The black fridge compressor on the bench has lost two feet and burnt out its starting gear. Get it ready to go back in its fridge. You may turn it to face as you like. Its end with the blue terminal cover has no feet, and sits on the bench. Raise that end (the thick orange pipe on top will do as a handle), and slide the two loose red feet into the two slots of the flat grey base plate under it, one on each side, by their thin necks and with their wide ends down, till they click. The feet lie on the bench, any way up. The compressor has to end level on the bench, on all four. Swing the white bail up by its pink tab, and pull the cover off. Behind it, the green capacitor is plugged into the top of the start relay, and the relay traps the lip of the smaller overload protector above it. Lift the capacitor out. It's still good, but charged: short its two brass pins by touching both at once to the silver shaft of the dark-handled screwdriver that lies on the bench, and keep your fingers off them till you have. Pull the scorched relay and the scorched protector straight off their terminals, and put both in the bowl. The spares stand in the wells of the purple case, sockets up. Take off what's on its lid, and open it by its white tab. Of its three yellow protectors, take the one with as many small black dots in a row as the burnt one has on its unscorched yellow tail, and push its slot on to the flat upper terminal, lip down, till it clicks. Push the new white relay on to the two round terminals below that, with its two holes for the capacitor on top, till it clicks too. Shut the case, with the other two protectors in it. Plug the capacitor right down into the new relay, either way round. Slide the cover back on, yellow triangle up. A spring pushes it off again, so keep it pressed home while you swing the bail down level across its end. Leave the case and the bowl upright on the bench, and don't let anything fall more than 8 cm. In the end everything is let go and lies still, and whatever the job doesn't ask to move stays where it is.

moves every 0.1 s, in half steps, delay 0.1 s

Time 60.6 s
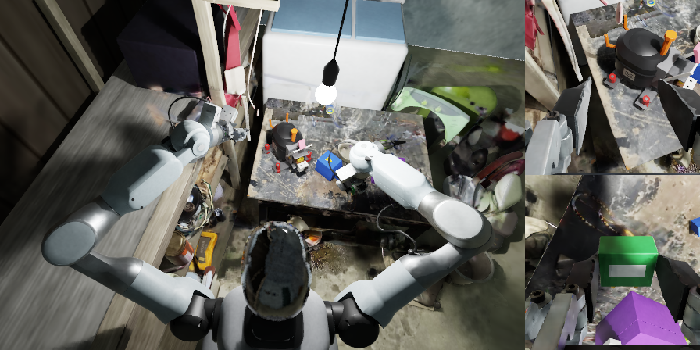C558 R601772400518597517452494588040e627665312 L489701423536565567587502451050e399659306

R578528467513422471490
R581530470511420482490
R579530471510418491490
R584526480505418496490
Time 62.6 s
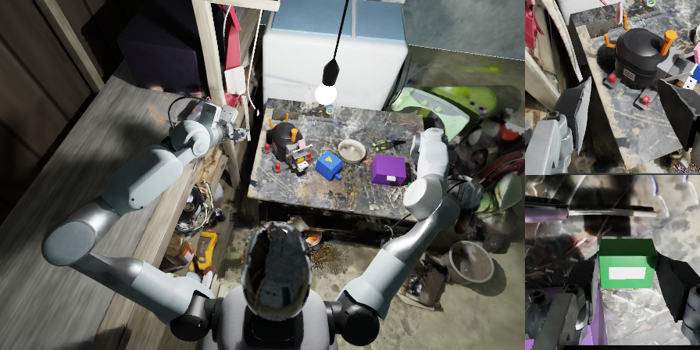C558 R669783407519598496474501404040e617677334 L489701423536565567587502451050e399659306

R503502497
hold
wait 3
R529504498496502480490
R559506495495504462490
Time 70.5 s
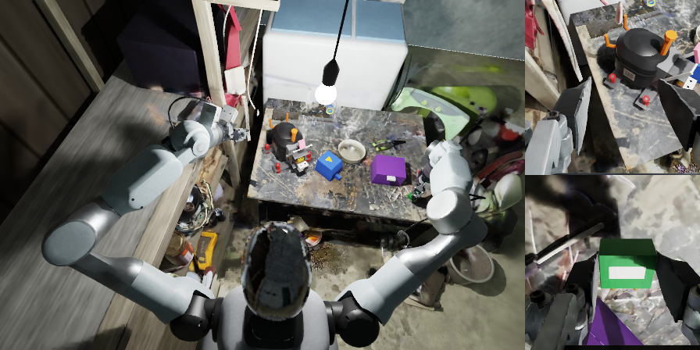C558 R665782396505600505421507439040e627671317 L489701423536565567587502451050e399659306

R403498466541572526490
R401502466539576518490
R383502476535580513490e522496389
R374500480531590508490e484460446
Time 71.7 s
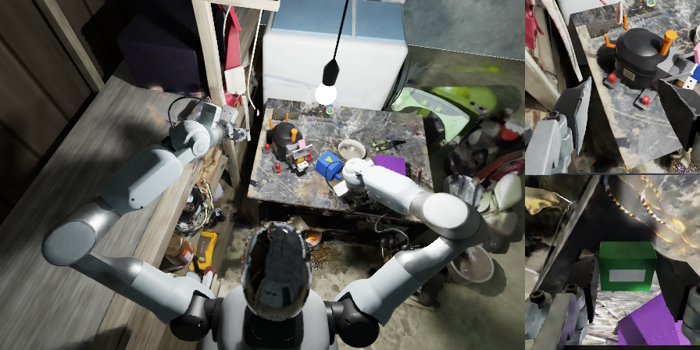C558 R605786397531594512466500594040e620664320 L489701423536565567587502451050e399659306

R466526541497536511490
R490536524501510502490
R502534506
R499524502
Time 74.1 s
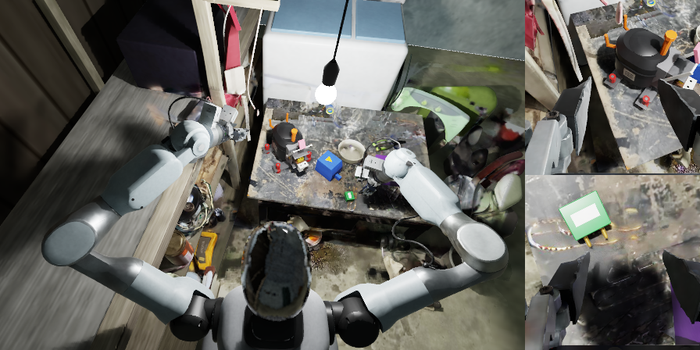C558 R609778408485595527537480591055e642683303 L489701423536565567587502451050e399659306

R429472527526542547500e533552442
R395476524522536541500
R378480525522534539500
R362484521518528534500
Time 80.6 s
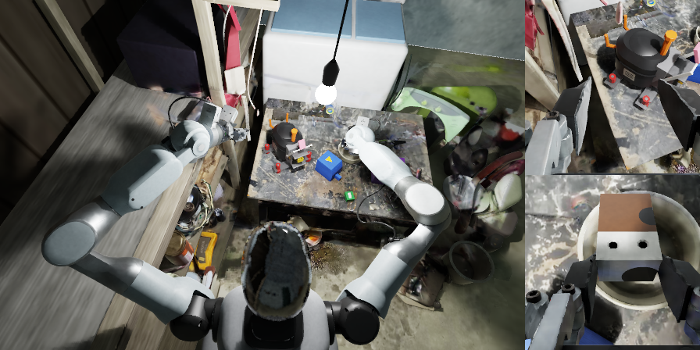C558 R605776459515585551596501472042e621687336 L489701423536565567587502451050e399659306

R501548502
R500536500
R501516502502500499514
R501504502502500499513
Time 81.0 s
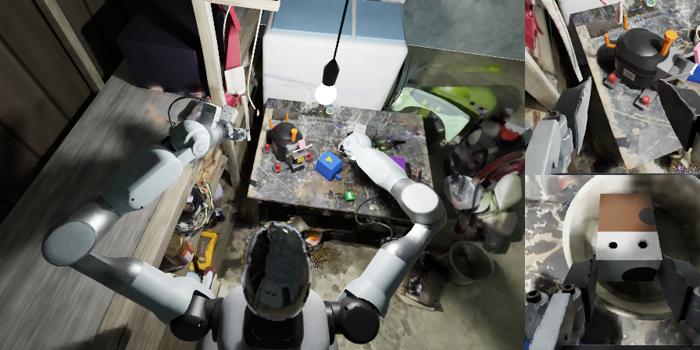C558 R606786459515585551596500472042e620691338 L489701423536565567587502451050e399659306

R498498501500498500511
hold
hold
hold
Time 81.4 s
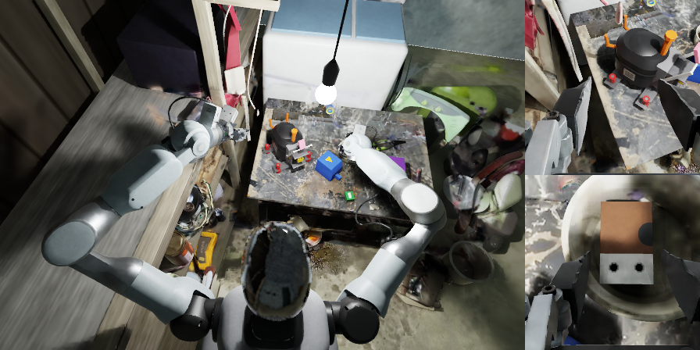C558 R606786459515585551596500472054e620691338 L489701423536565567587502451050e399659306

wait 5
R498470492
R496438487
R480416475509494502488
R462416463513486502488
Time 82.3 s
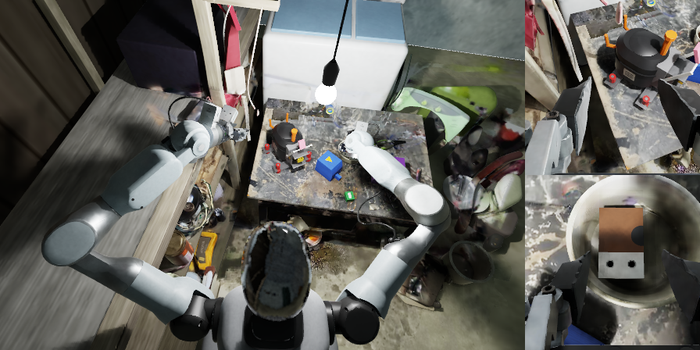C558 R606778457515584552596500473053e623688334 L489701423536565567587502451050e399659306

R434434436521470502491
R411444424532460503500
R396460407533454505500
R392464406533454505500
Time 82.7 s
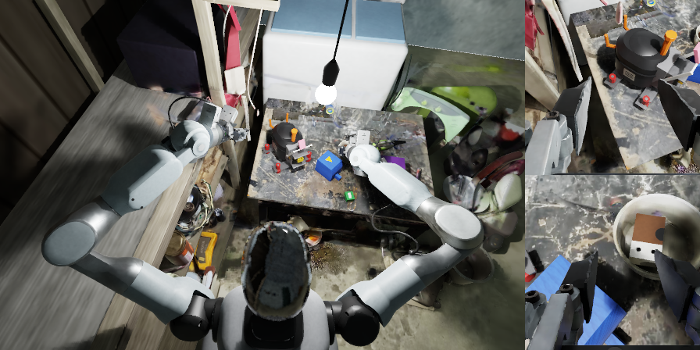C558 R594763446501572569600504494043e636685318 L489701423536565567587502451050e399659306

R383472419533456505500
R376482430532458503500
R370502452526464503500
R366520470522468504500
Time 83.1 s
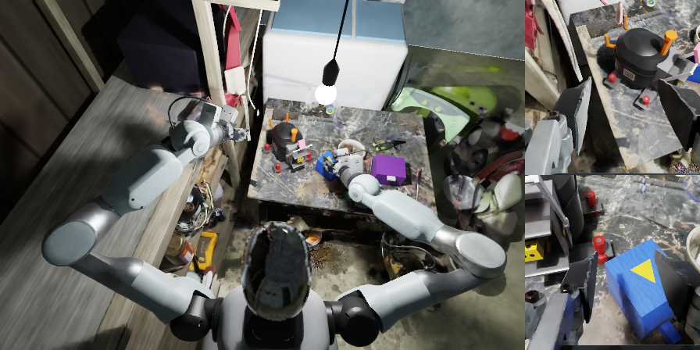C558 R571756432477552582597503526043e644691304 L489701423536565567587502451050e399659306

R387524483517474501500
R411526486511480501500
R453514495504490501500
R484510496
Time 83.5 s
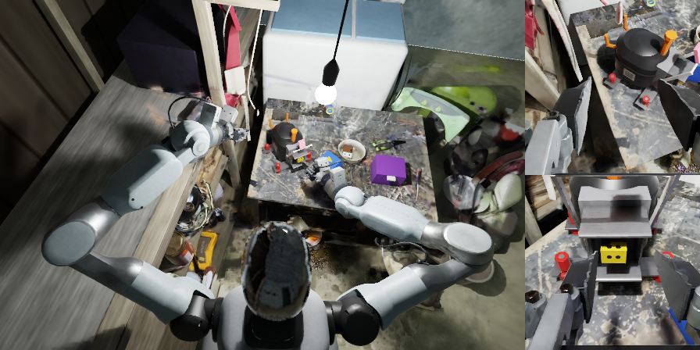C558 R551759429462542583591500541043e642692311 L489701423536565567587502451050e399659306

hold
hold
R490520517
R481540537
R480540545
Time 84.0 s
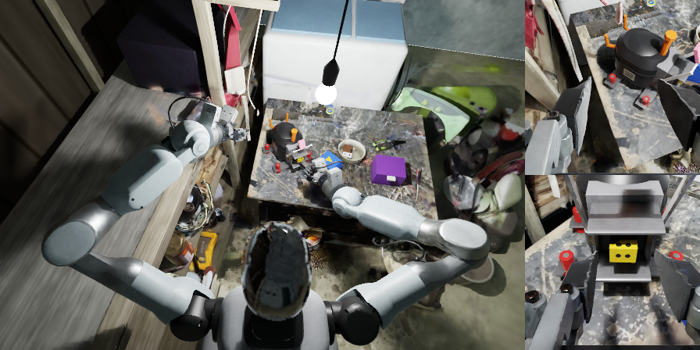C558 R549761430462542582591500542043e641693314 L489701423536565567587502451050e399659306

R482530547
R490512530500502500470
R497504511500502500470
R499498502500500500478
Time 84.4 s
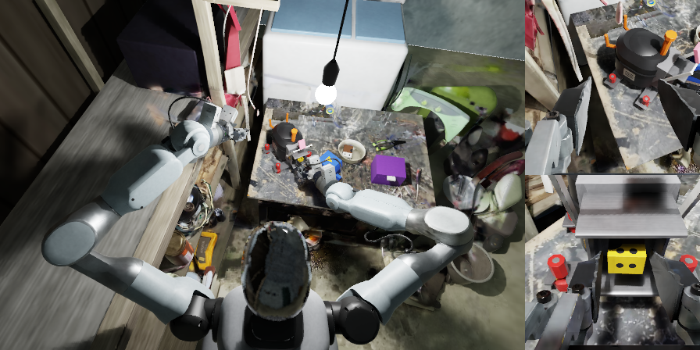C558 R546768438462543582591500542036e635693323 L489701423536565567587502451050e399659306

R498498501500500500488
R500498500500500500488
R500498500500500500488
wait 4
R504498491
R509498481
R513500473
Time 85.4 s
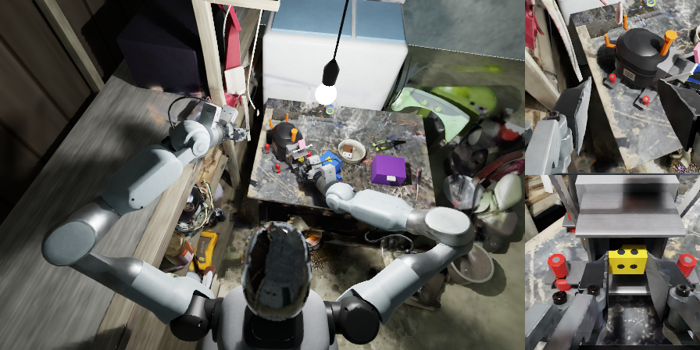C558 R546767437462543582591501542026e636694322 L489701423536565567587502451050e399659306

R513500471
R520500455
R529502435
R552488450494506500490
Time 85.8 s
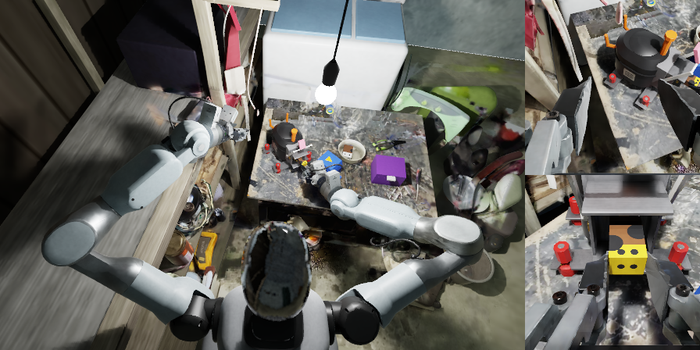C558 R550766429462542582591500542026e640694315 L489701423536565567587502451050e399659306

R565470473491510498490
R582438510489514499490
R594430529485518500490
R604412549489522499490
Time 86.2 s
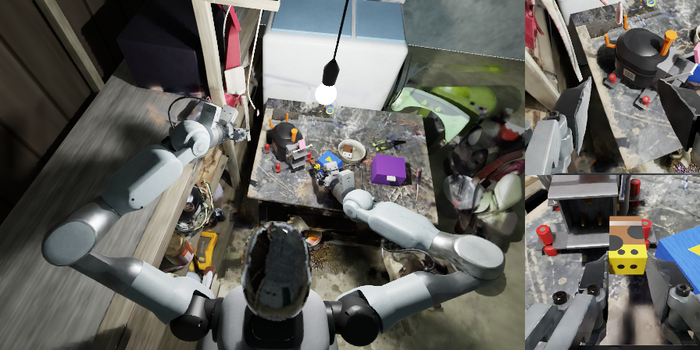C558 R564761425469551581594503534026e646694302 L489701423536565567587502451050e399659306

R604414549489522499490
R607420552487522499490
R612428555485524498490
R616454562480530497490
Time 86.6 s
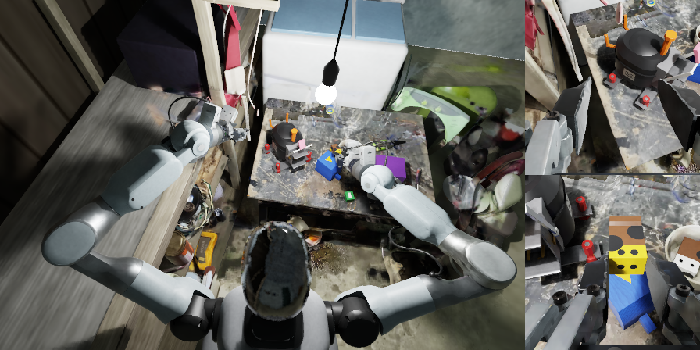C558 R584746434481560578598506520026e646689299 L489701423536565567587502451050e399659306

R618478570476536497490
R602530571474536495490
R585568569474536497490e434454594
R567606558472534498490e427472600
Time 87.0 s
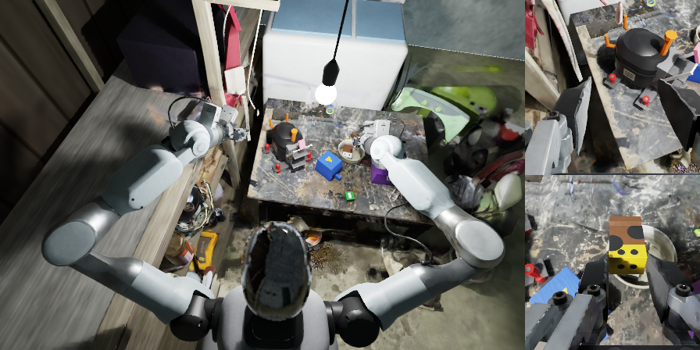C558 R603746446499573568600506495026e638681311 L489701423536565567587502451050e399659306

R564612554475532493490
R548598544480526495490
R539580534484520496490
R526542519493512496490
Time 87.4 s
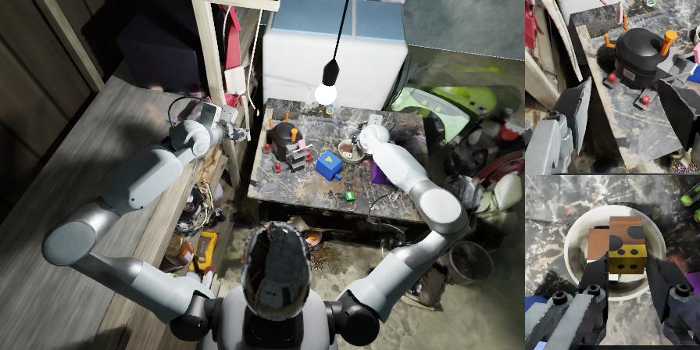C558 R612766456512583554597502475026e625680329 L489701423536565567587502451050e399659306

R514514506
R507500502
R504502501
R504502501
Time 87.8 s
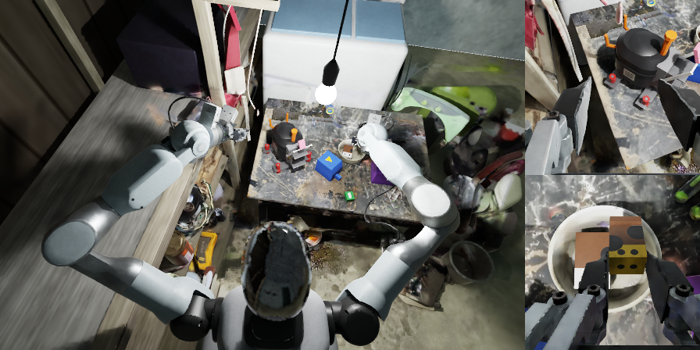C558 R615770457515584552596501472026e622682333 L489701423536565567587502451050e399659306

R504502501
R504502501
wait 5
R500526500
R500550500
R499568496
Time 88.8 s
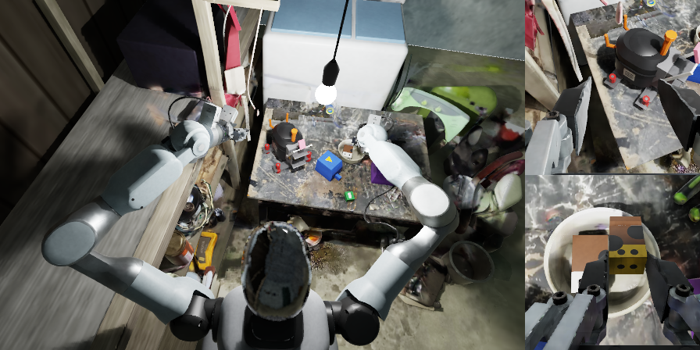C558 R615772458515584552596500471026e622683333 L489701423536565567587502451050e399659306

R497564497
R497550497
R497538497
R498518499501498502514
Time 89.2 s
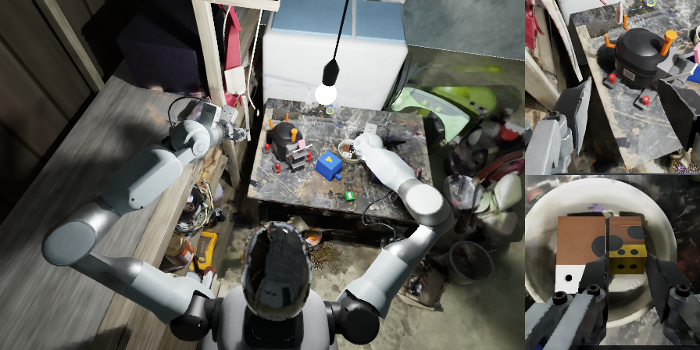C558 R615784458515584552596500471026e622687335 L489701423536565567587502451050e399659306

R498506499498498501511
R500500500500500500509
hold
hold
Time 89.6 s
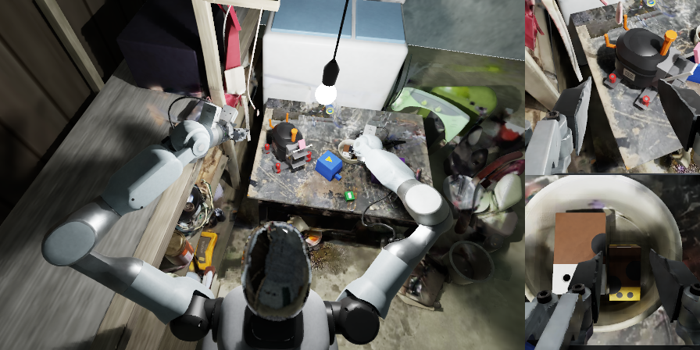C558 R615785458515584552596500472036e622688336 L489701423536565567587502451050e399659306

hold
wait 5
R498466492
R496434485
R504412470514498498464
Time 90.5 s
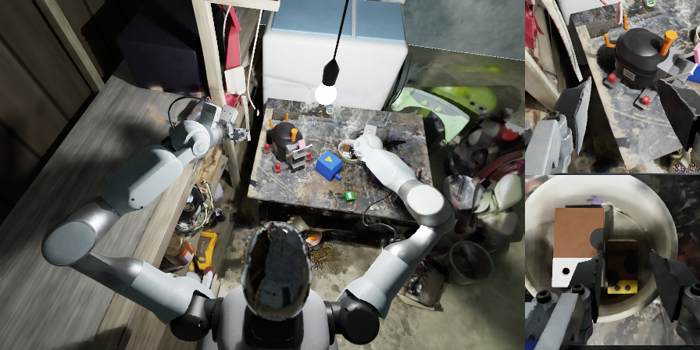C558 R615784456515585551596500472036e622687335 L489701423536565567587502451050e399659306

R513414452526494497464
R532438418541492492474
R541452398557490488493
R539482374554486491500
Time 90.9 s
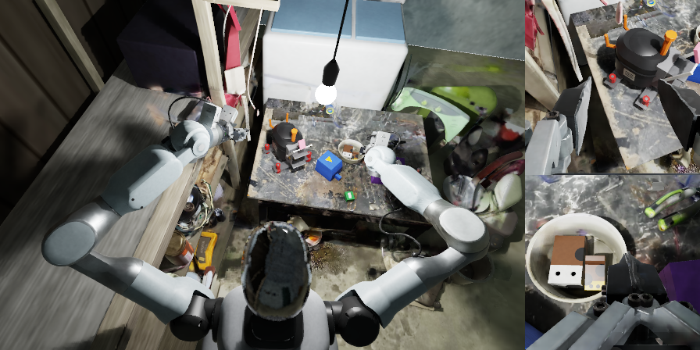C558 R622765449518571568597500474000e636683316 L489701423536565567587502451050e399659306

R536494373550486494500
R542510378543490496500
R545530381535494498500
R549550396529496500500
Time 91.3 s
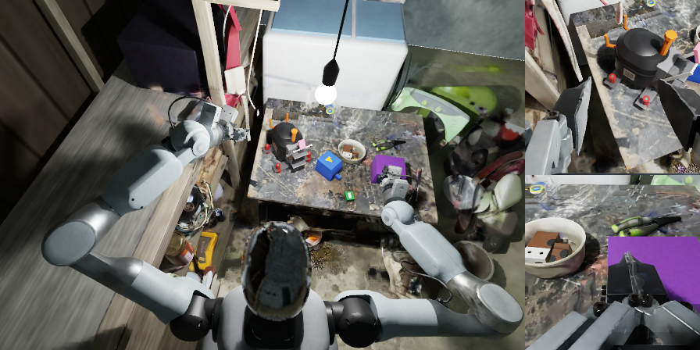C558 R635762422516535592599498483000e652714271 L489701423536565567587502451050e399659306

R552568408525498501500
R537576454515500500500
R521588494
R503548510
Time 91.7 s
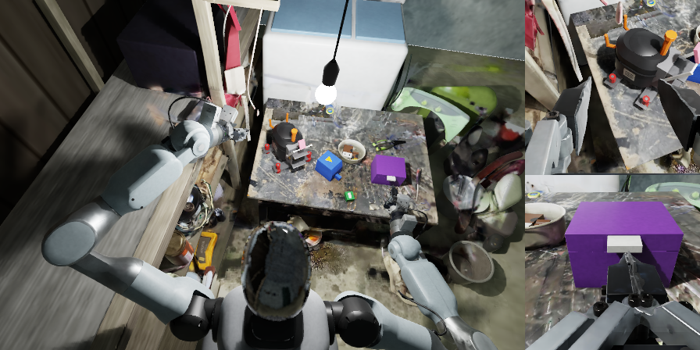C558 R642773408515521597599500485000e646736248 L489701423536565567587502451050e399659306

R505518503
R503498503
R501498504
hold
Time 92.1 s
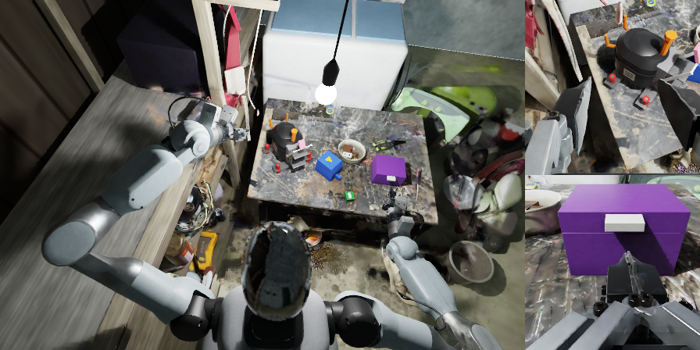C558 R643779409515521597599500485000e648734252 L489701423536565567587502451050e399659306

hold
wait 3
R504502522
R506504542
R508498543
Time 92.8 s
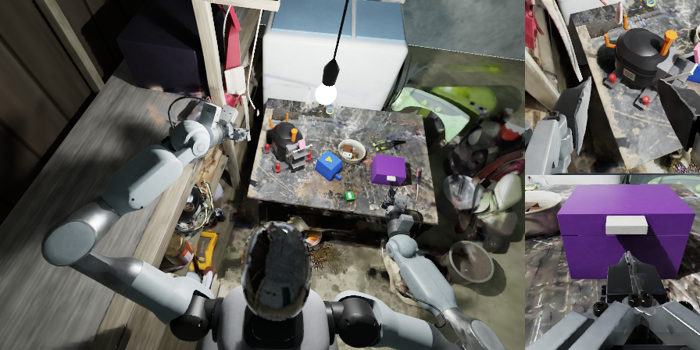C558 R643780410515521597599501485000e649733254 L489701423536565567587502451050e399659306

R508498535
R506486519498502501500
R504472507
R498456509498500499500e500496492
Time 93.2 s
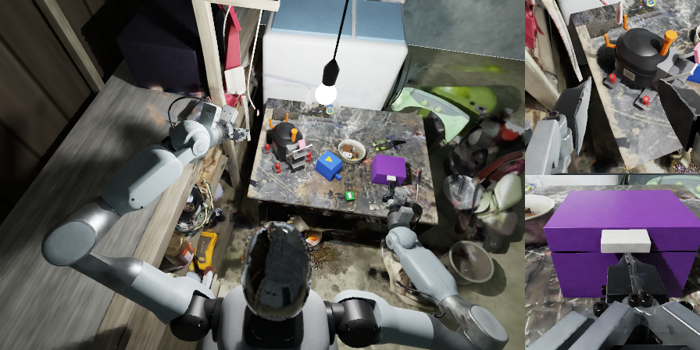C558 R644779417515522596599501484000e651729262 L489701423536565567587502451050e399659306

R499454511496498499500e497502490
R499440519498500501500
R501434525496500501500
R502430535496498501500
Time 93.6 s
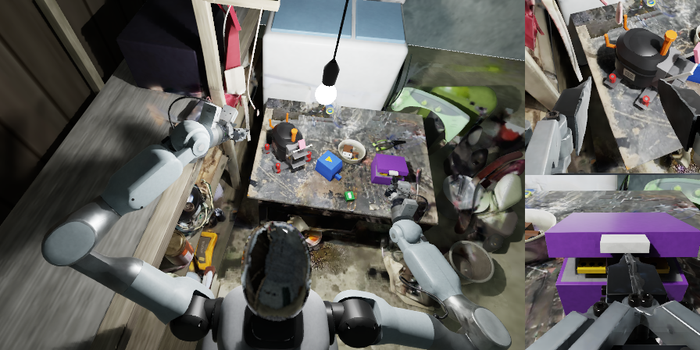C558 R645770420516527595599500484000e651727262 L489701423536565567587502451050e399659306

R504428543498498501500
R508438548496500499500
R509448552496500499500
R512456557495500497500
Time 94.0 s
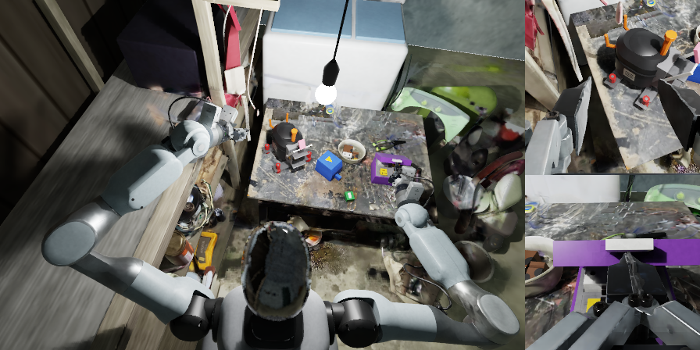C558 R646758428515530594599502484000e653715271 L489701423536565567587502451050e399659306

R513468561493500498500
R514478563493500498500
R513482565493500498500
R513490565495500497500
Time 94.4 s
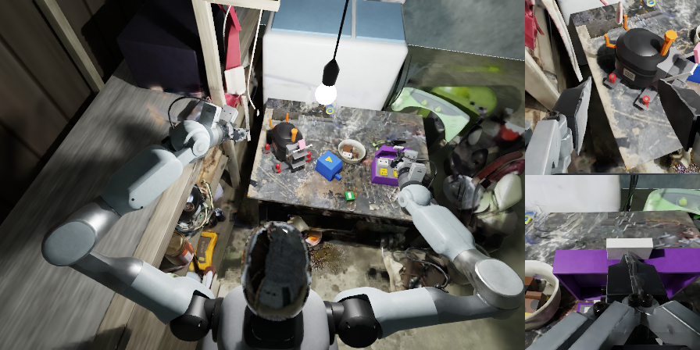C558 R648752440515534593599501484000e650694286 L489701423536565567587502451050e399659306

R514496563496498499500
R510500535
R507498510
hold
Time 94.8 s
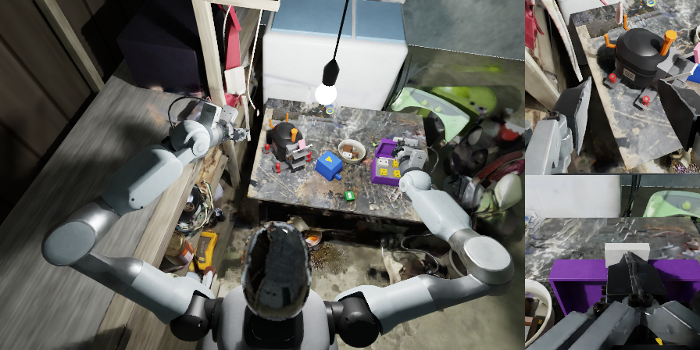C558 R650751450514537592599501485000e646688297 L489701423536565567587502451050e399659306

hold
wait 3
R493486462500500500540
R488472422500500500540
R478486394499500502535
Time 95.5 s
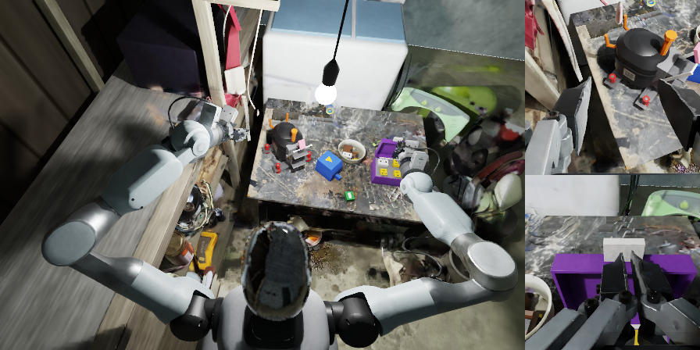C558 R649750447514537592599499485006e647689294 L489701423536565567587502451050e399659306

R468504382497500503516
R466554397
R460584420503498510500e469706413
R473586437500500508500e473586435
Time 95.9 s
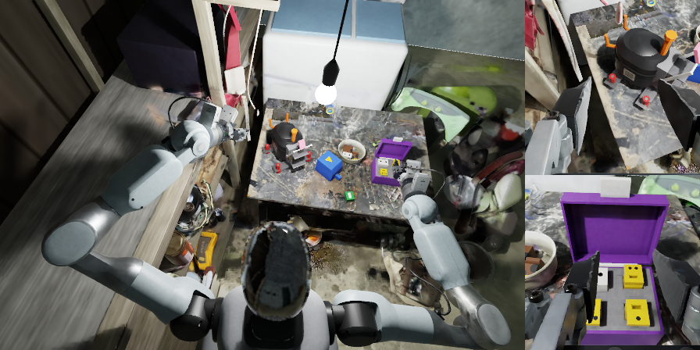C558 R646756423515540590599498484040e651729266 L489701423536565567587502451050e399659306

R486572452498500501500
R491542476
R495514491
R498494501
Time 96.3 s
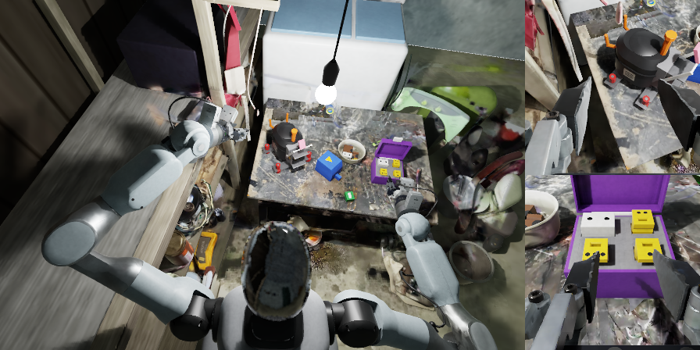C558 R644769415515541590599500484040e647740257 L489701423536565567587502451050e399659306

R498496501
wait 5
R512504519492500502500
R526508538484500503500
R541508548479500500500
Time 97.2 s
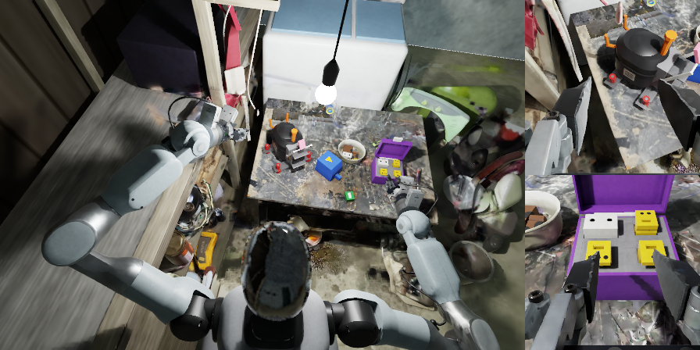C558 R644769418513544589599502485040e649734261 L489701423536565567587502451050e399659306

R545514547477500500500
R548512544479502500500e496262609
R545516541477500494500e476342605
R533516520486500496500
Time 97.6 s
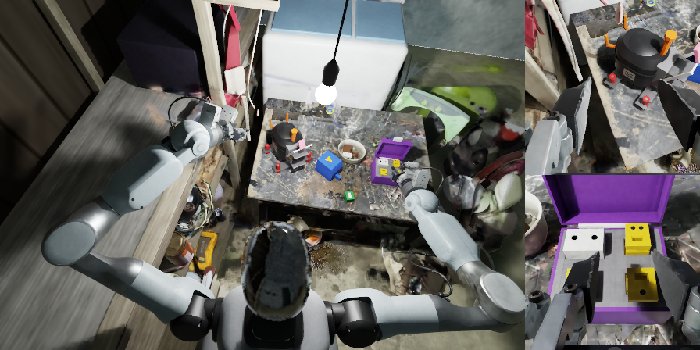C558 R650769427511555583599503485040e652701278 L489701423536565567587502451050e399659306

R518506505
R504504499
hold
hold
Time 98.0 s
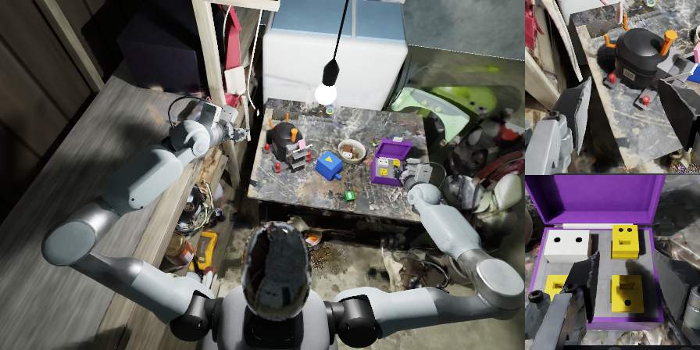C558 R653771429512559580599501485040e650693285 L489701423536565567587502451050e399659306

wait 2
R506518513
R508534527
R511536530
R510530526
R508522527
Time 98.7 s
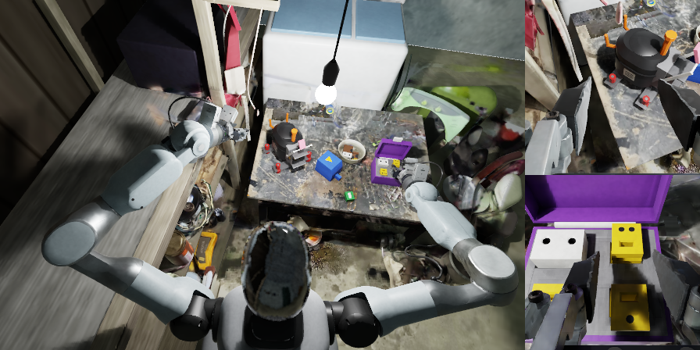C558 R654777434512560579599501485040e648691293 L489701423536565567587502451050e399659306

R508522527
R505512517499502498473
R504504505499502498473
R499502498500500500479
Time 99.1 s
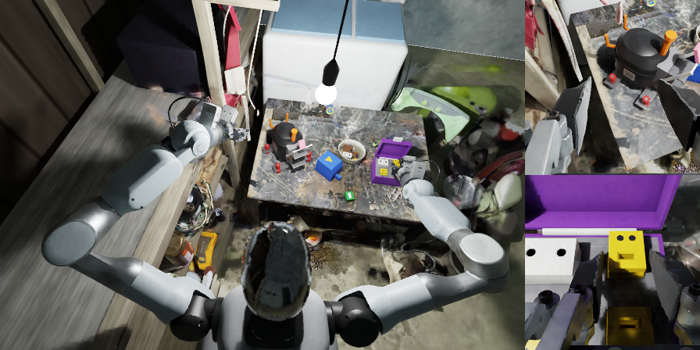C558 R655780438513560579599500484030e646690299 L489701423536565567587502451050e399659306

R499502498500500500488
R499502498500500500488
R499502498500500500488
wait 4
R500488500 L520508496513520515490
R500476500 L539516491525538528490
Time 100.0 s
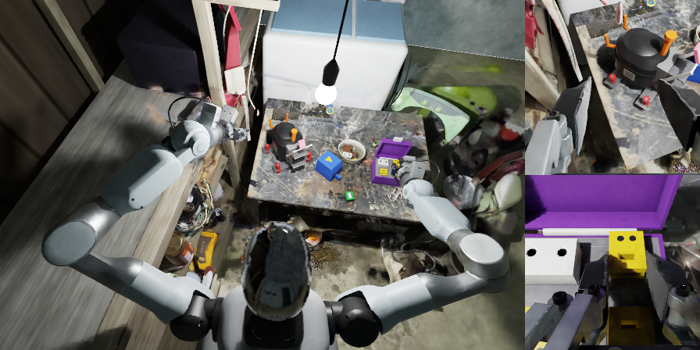C558 R655780438513560579599500484026e646690299 L490701424536564567586505449049e399659306

R503458503 L563534480535556542493
R504448505 L576536476544568550500e523474500
R502430508 L583542470545574554500e538456495
R502418508 L573542473546570558500
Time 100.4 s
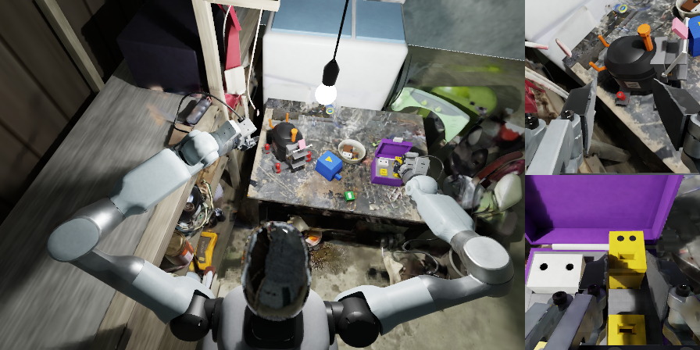C558 R655772438513560579599500484026e647689295 L503706421546557568550546427041e401658308

R461422488514496506490 L571542478545568554500
R422434466525492516490 L574542476545570554500
R386458444528488523490e541626382 L571542479552566551500
R373456441532486524490e526696380 L572538481559564547500
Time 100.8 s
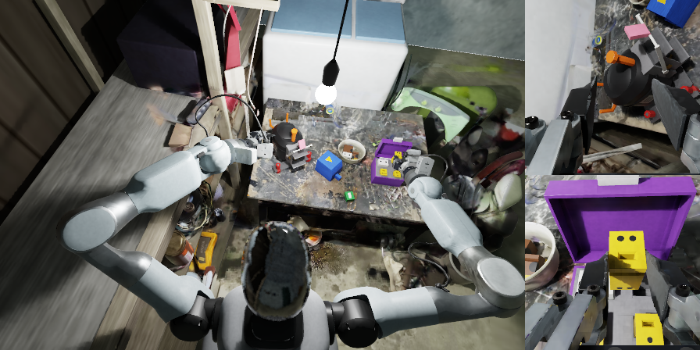C558 R646759434507552585599507488026e650697282 L518713416557554562487580442041e409652311

R364454441534484525490 L574544474559562545500
R367446443534482525490 L574544474561562545500
R371444442533482526490e452666428 L576542476561564545500
R376448438531482527490e448632434 L574544476561562545500e575474528
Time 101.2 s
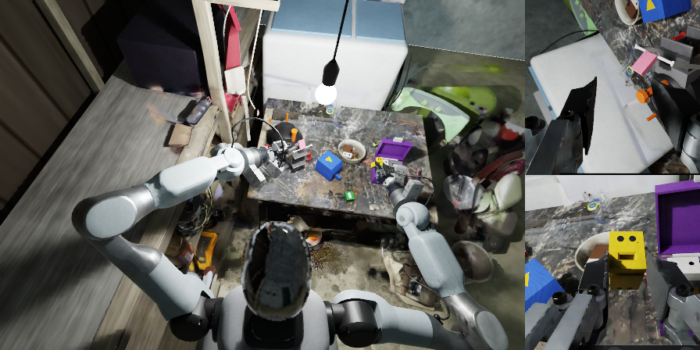C558 R621751421490531594597525503026e649734262 L534720412568547556443582500041e420647316

R376452438531480527490 L574538481564562542500e579476527
R380452437530480525490 L572538481564560542500
R399464446523482521490 L568538484571556536500
R416472455517484516490 L572534483575556530500
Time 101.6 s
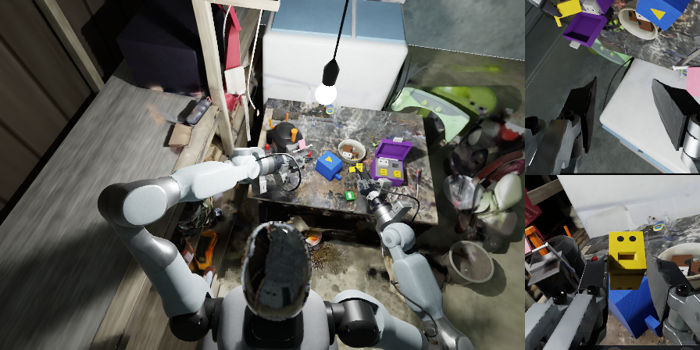C558 R599743410474510596590538520026e640753251 L548726408576546546435552556041e434643321

R458486477509492508490 L571542479573556531500
R487498491 L574538481576554532500e573510535
L570536484575554530500e570514534
R502498501 L574532481572554527500
